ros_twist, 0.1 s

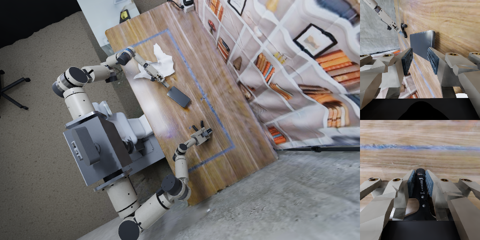R 619 -198 19, 72 2 -69, 3 -100 0, 20. L 496 228 86, 34 -80 -49, -20 44 -87, 29. Camera 410 -151 1232, 5 10 -99, 88 -47 0

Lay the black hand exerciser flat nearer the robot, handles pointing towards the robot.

right_twist: {linear: {x: 0.000, y: 0.000, z: 0.000}, angular: {x: 0.00, y: 0.00, z: 0.00}}
right_gripper: {position: 0.000}
left_twist: {linear: {x: 0.006, y: 0.003, z: 0.012}, angular: {x: 0.00, y: 0.00, z: 0.00}}
left_gripper: {position: 0.030}
